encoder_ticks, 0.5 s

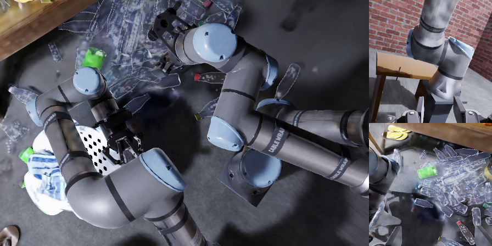R joints -72 -54 -112 -78 82 15, 375 -288 766, 44 0 -90, 1 -100 1, 88. L joints -112 -129 -80 -142 94 162, 293 -8 527, -89 44 -13, 38 87 31, 40. Camera 91 15 1844, 12 -17 -98, -80 -60 0
1224,1429,768,1161,2982,2219,88,776,575,1136,427,3122,3891,40

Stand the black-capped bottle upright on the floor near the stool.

1224,1429,768,1161,2982,2219,88,972,636,1201,254,3057,3955,40
